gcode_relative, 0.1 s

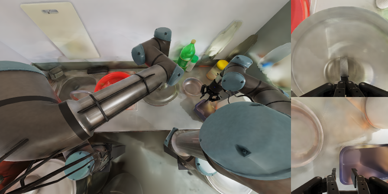R 363 -445 132, -23 10 -97, -84 -52 14, 36. L 450 -109 210, -20 -5 -98, 26 -97 0, 1. Camera 102 -9 776, 41 -1 -91, -2 -100 0

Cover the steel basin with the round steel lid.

T1 G91 G1 X0.0 Y0.0 Z0.0 A0.0 B0.0 C0.0 S35.6
T2 G91 G1 X-1.2 Y-0.8 Z-1.6 A0.0 B0.0 C0.0 S0.5
